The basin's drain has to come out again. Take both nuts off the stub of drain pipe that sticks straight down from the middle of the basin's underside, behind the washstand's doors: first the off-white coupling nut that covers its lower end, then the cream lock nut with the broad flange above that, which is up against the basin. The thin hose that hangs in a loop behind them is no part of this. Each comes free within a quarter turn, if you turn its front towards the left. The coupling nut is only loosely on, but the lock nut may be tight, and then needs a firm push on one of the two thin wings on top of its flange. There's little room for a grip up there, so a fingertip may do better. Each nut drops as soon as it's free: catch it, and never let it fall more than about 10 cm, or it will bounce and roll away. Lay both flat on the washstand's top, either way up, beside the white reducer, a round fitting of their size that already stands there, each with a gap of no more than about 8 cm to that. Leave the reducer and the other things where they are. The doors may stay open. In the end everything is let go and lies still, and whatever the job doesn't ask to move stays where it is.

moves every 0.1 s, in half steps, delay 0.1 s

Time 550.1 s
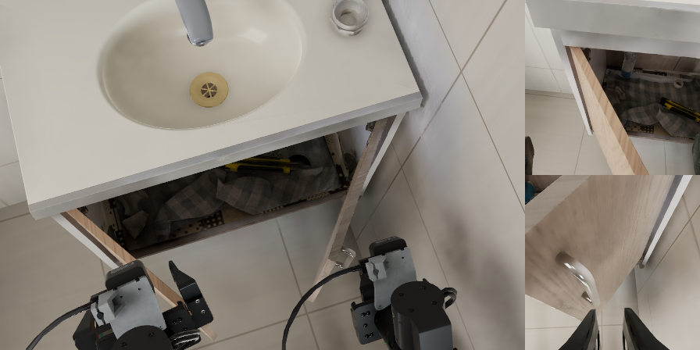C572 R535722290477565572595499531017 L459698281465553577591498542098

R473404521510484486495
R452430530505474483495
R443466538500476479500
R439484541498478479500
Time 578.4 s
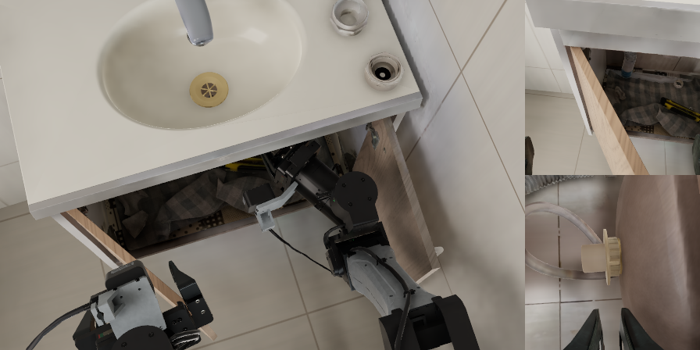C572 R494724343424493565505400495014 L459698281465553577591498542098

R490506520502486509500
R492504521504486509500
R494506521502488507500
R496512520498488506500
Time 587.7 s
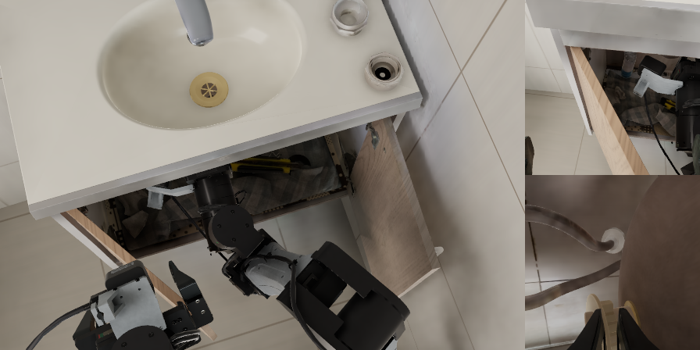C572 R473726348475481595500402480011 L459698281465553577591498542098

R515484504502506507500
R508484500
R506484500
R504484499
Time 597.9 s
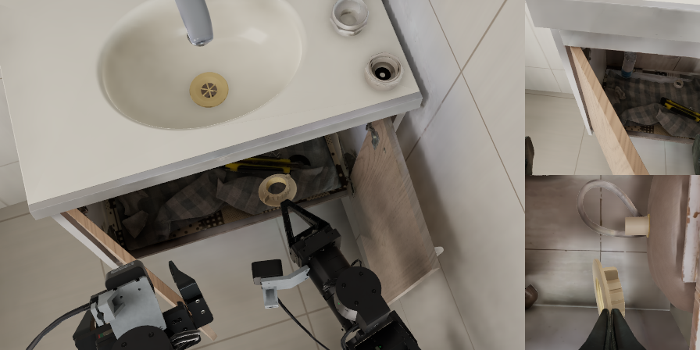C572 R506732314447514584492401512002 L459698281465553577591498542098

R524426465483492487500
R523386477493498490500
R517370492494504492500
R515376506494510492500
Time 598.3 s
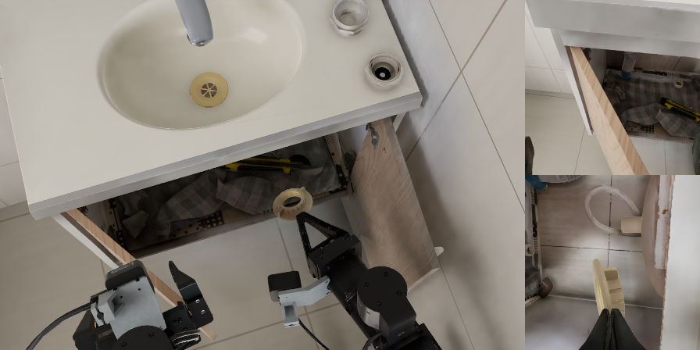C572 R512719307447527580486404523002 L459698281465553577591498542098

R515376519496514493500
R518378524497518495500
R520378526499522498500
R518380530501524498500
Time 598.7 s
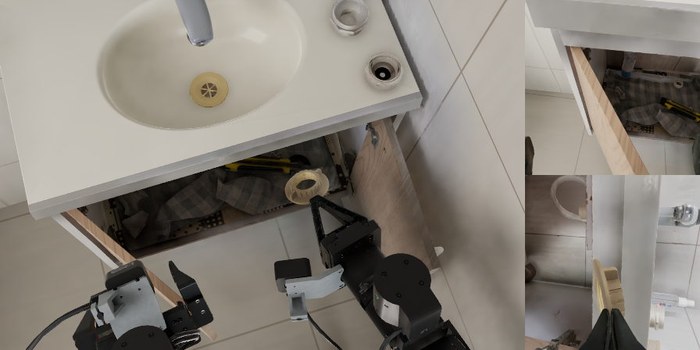C572 R514698307452529583485404525002 L459698281465553577591498542098

R515400550499528498500
R512420568497530497500
R506460587491532495500
R504486597487532494500
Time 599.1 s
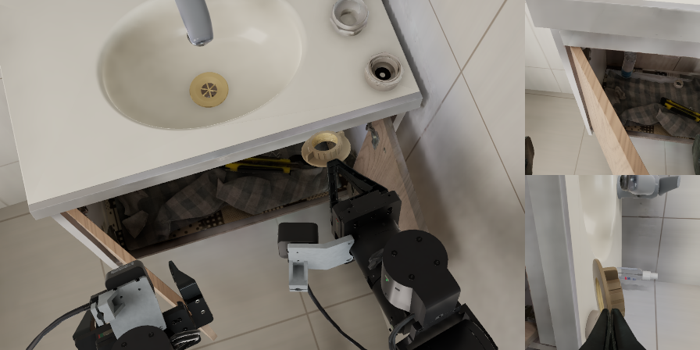C572 R518676313465527590490404525002 L459698281465553577591498542098

R505502591487530494500
R505508591488528497500
R508514590490528497500
R509512584492526498500
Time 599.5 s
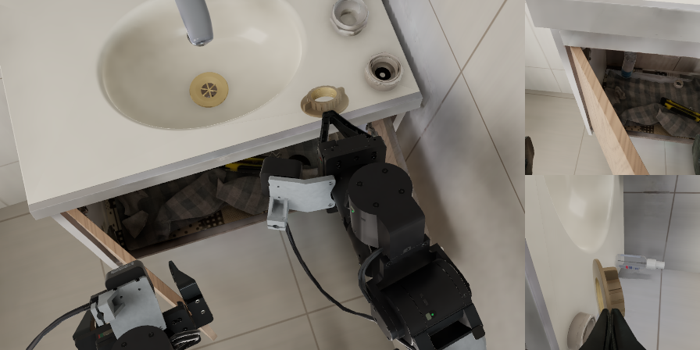C572 R517675326476533591491406532002 L459698281465553577591498542098

R506512566494520498500
R505520555494518498500
R505522547494514498500
R504524545494514498500
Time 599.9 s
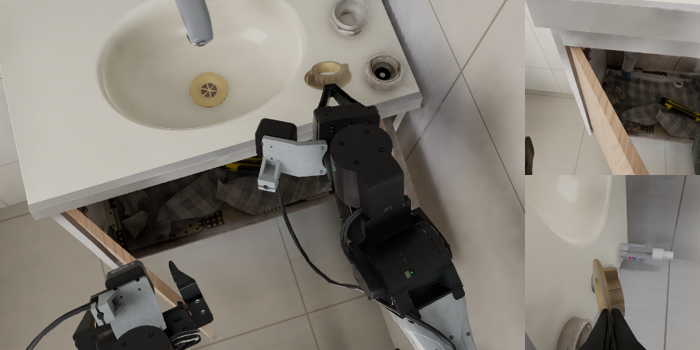C572 R518676336486536592494407536002 L459698281465553577591498542098

R502524538495512496500
R500526529497508497500
R500526523499506498500
R498536520
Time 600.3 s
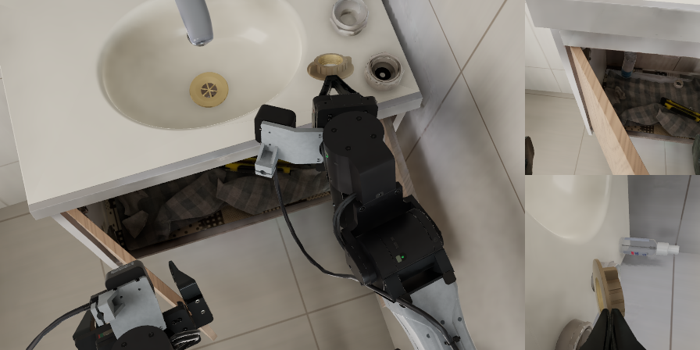C572 R518677339490536593496407536002 L459698281465553577591498542098

R499548516493502496500
R499548512491502495500
R499542510493502496500
R499536510495502496500
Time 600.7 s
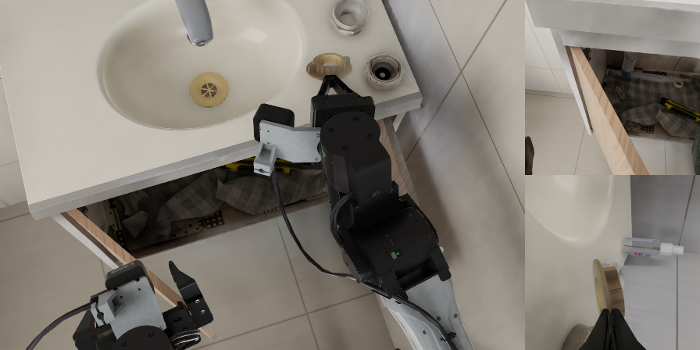C572 R518680340491536593496407536002 L459698281465553577591498542098

R499532510495502496500
R501530511495502496500
R499528512495502496500
R499528512493502496500
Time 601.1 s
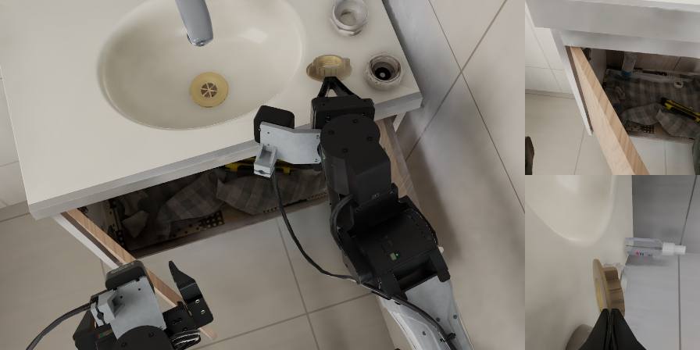C572 R518680340491536593496407536002 L459698281465553577591498542098

R499528512493502496500
R499526510495502496500
R499524510494500498500
R499516510
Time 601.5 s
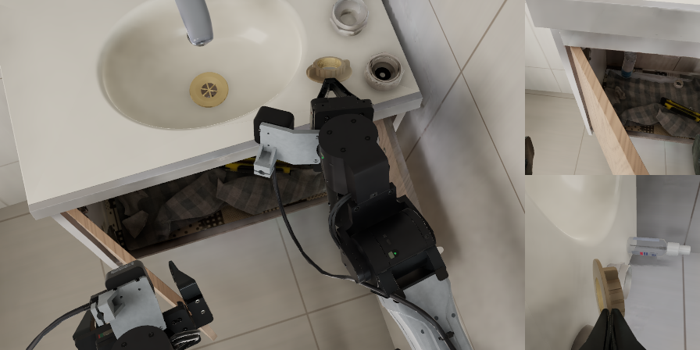C572 R518682340492537592496407537002 L459698281465553577591498542098

R498506506
R495502503
hold
hold
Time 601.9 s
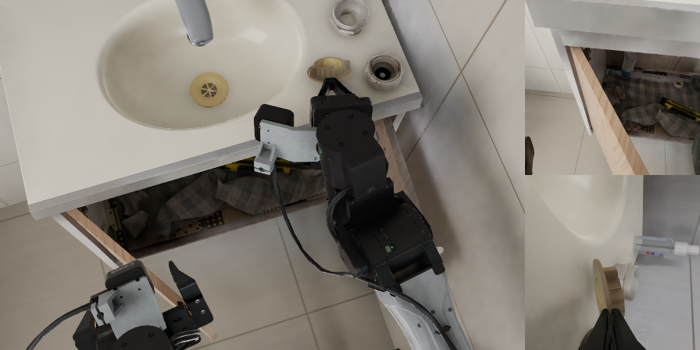C572 R519684341493539592495408538002 L459698281465553577591498542098

hold
R498496499500500500514
R498494501500500500510
R499502496494500500505
R501508490486500498500
R501502482489500501500
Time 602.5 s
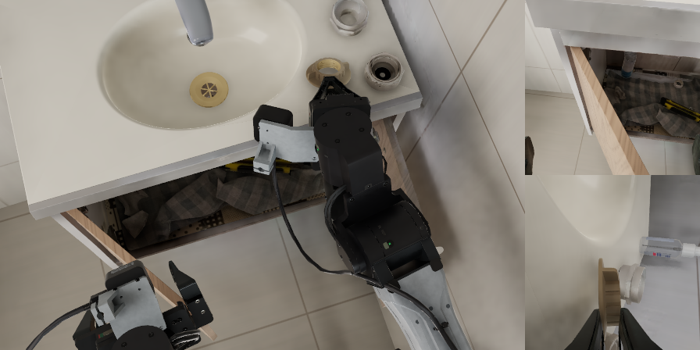C572 R519686341493543590494410542013 L459698281465553577591498542098

R500490477495500503500
R500480456
R503466438
R503448418509498505500
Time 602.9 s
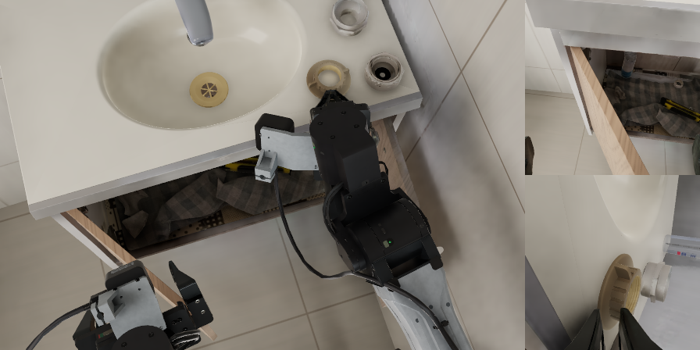C572 R519690338494550586493414550013 L459698281465553577591498542098

R508440413511500505500
R512442422511502505500
R512454451509504505500
R511464460508506502500
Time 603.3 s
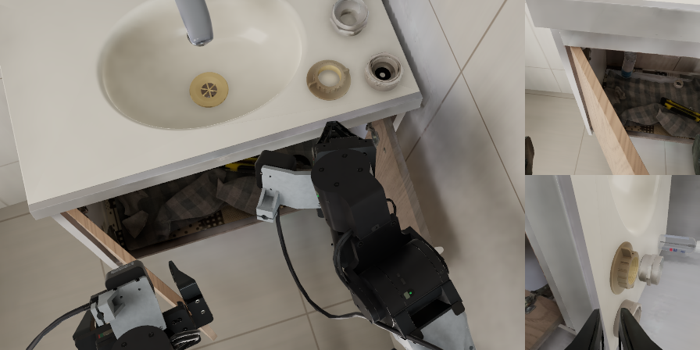C572 R519686326491549587493413549013 L459698281465553577591498542098

R509470461506504502500
R508468459508502502500
R511462462510504503500
R512464466510504503500
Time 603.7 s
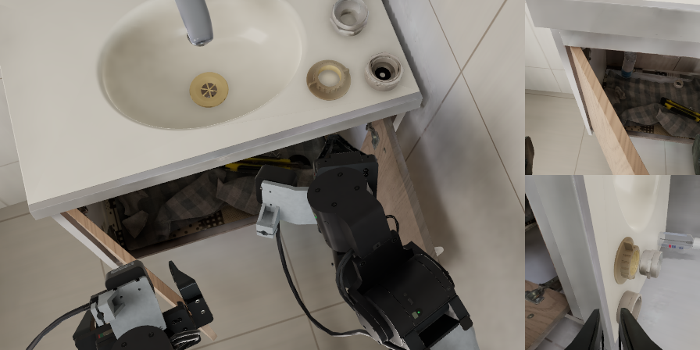C572 R519684321492550587493413549013 L459698281465553577591498542098

R512468472508504502500
R512472474508504502500
R510472474508502502500
R510472472508502502500
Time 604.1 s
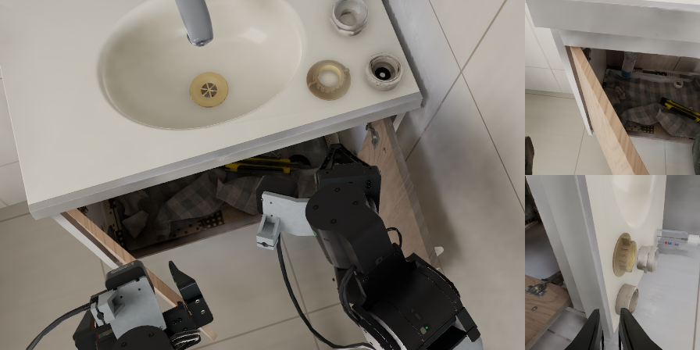C572 R519682317493549587493413548013 L459698281465553577591498542098

R511472476508502502500
R511474482508502502500
R512478487506502502500
R510480488
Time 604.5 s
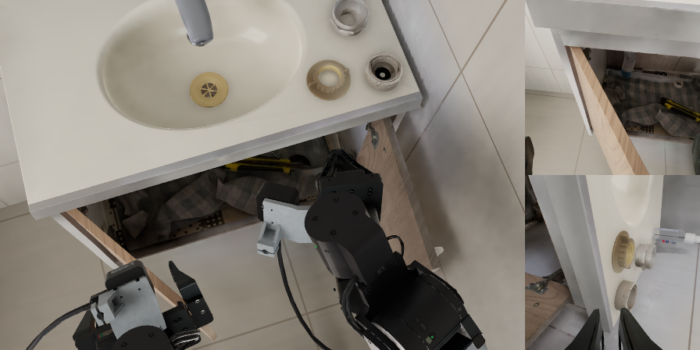C572 R520681315493548587493412548013 L459698281465553577591498542098

R508480488506502502500
R507480490506502502500
R507486491
R506490493
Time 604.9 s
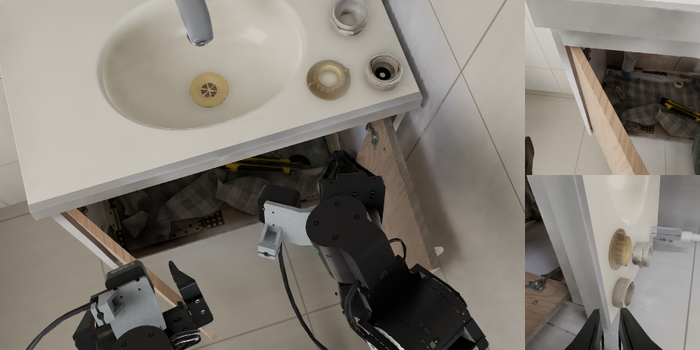C572 R520679314493547588494412547013 L459698281465553577591498542098

R503496497
hold
hold
hold
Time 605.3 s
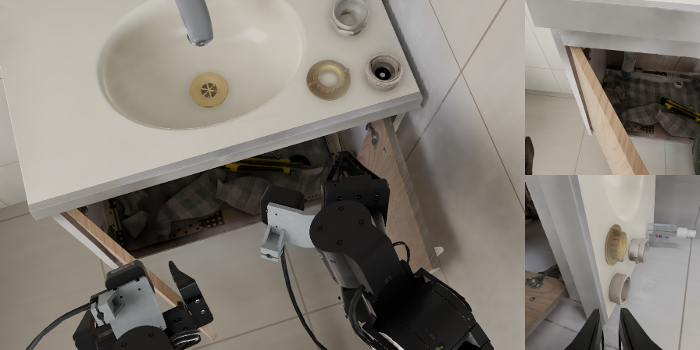C572 R521678314493546589494411546013 L459698281465553577591498542098

hold
hold
hold
hold
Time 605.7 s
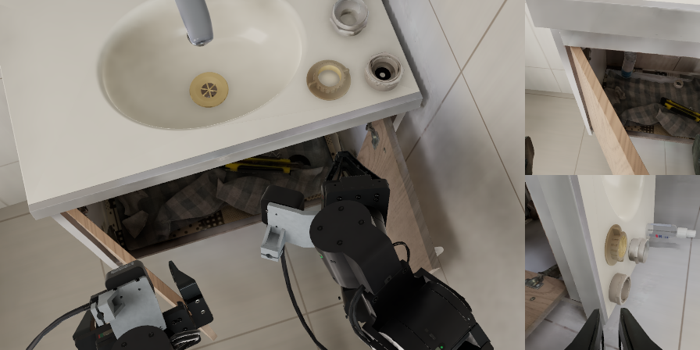C572 R521678314493546589494411546013 L459698281465553577591498542098

hold
hold
hold
hold
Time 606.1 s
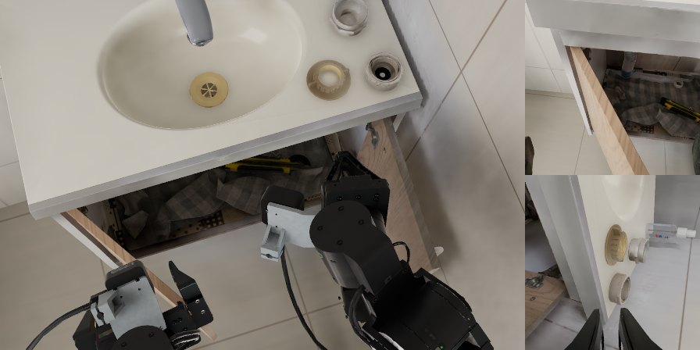C572 R521678314493546589494411546013 L459698281465553577591498542098

hold
hold
hold
hold
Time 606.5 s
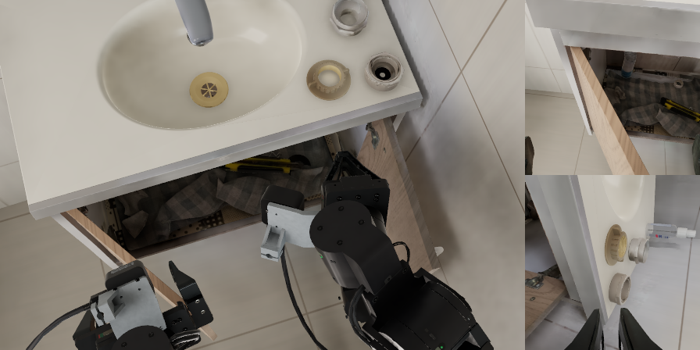C572 R521678314493546589494411546013 L459698281465553577591498542098

done
